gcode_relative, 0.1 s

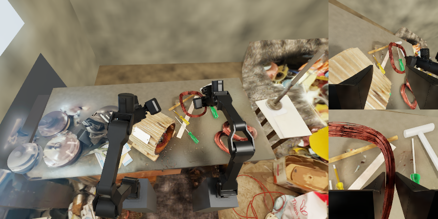R 484 -180 131, 58 19 -79, 26 -96 -4, 11. L 318 130 320, 71 -41 -58, 2 -81 59, 48. Camera -119 45 990, 54 2 -84, -1 -100 -3

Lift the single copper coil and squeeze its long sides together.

T1 G91 G1 X-12.9 Y4.3 Z25.2 A0.4 B0.3 C1.8 S0.0
T2 G91 G1 X-6.1 Y-19.6 Z5.4 A-7.4 B1.0 C-0.2 S47.5
